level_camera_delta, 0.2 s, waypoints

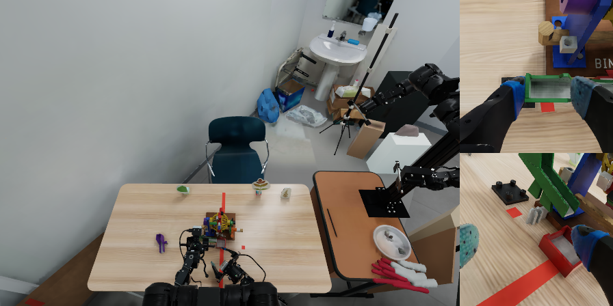R -71 1211 302, -72 15 67, 63 -27 73, 75. L -158 1167 379, 3 71 70, 100 0 -5, 36. Camera 1273, -1 78 62, 100 1 0

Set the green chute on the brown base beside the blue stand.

R501500501501500500499 L501500500500500500464
